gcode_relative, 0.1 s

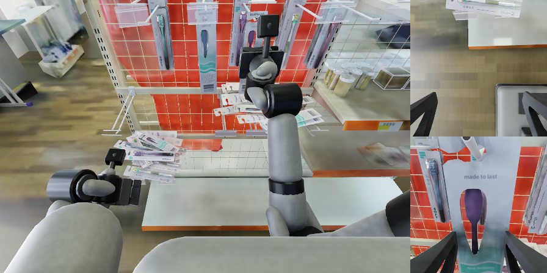R 623 -70 1059, 100 6 -3, 6 -100 2, 46. L 360 309 755, 44 8 -89, 0 -100 -9, 89. Base. Camera 64 59 1296, 70 0 -72, 0 -100 0

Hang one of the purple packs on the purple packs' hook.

T1 G91 G1 X4.0 Y-1.0 Z-0.4 A-0.1 B0.0 C-0.2 S44.3
